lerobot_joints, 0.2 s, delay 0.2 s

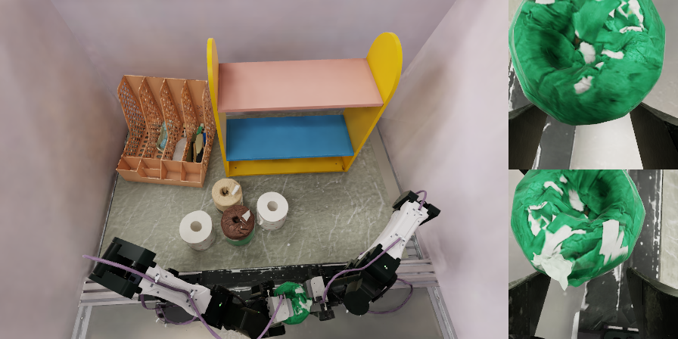R joints 134 17 15 -38 31 24, -61 -131 85, -7 84 -54, 100 9 0, 81. L joints -115 81 33 8 -27 -20, -81 -34 73, 13 -81 -57, -99 -15 -2, 83. Camera -122 30 988, 50 -3 -87, -6 -100 0
{"right_j1.pos": 134.0, "right_j2.pos": 16.9, "right_j3.pos": 15.0, "right_j4.pos": -37.6, "right_j5.pos": 31.3, "right_j6.pos": 23.9, "right_grip.pos": 89, "left_j1.pos": -115.4, "left_j2.pos": 80.7, "left_j3.pos": 33.0, "left_j4.pos": 8.0, "left_j5.pos": -27.3, "left_j6.pos": -19.7, "left_grip.pos": 92}

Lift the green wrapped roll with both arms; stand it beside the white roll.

{"right_j1.pos": 131.7, "right_j2.pos": 20.4, "right_j3.pos": 16.9, "right_j4.pos": -34.3, "right_j5.pos": 27.0, "right_j6.pos": 20.1, "right_grip.pos": 89, "left_j1.pos": -114.0, "left_j2.pos": 81.8, "left_j3.pos": 37.1, "left_j4.pos": 6.7, "left_j5.pos": -25.2, "left_j6.pos": -17.6, "left_grip.pos": 92}
